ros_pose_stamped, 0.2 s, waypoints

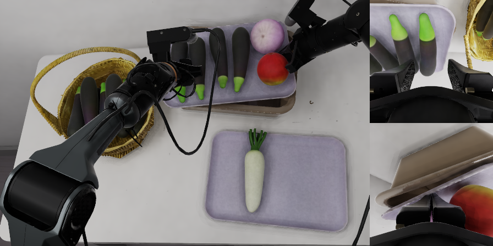R 518 -81 109, 22 61 -76, -85 50 16, 0. L 458 163 165, 60 2 -80, -6 100 -1, 51. Camera 0 3 863, 42 16 -89, 3 -99 -17
right_pose: {position: {x: 0.5181, y: -0.0809, z: 0.1088}, orientation: {x: -0.441, y: 0.828, z: 0.232, w: 0.258}}
right_gripper: {position: 0.0000}
left_pose: {position: {x: 0.4576, y: 0.1628, z: 0.1651}, orientation: {x: -0.028, y: 0.949, z: 0.002, w: 0.314}}
left_gripper: {position: 0.0510}

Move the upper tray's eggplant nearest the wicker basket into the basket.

right_pose: {position: {x: 0.5179, y: -0.0810, z: 0.1089}, orientation: {x: -0.441, y: 0.828, z: 0.231, w: 0.258}}
left_pose: {position: {x: 0.4609, y: 0.1594, z: 0.1689}, orientation: {x: -0.031, y: 0.949, z: 0.004, w: 0.315}}
left_gripper: {position: 0.0516}
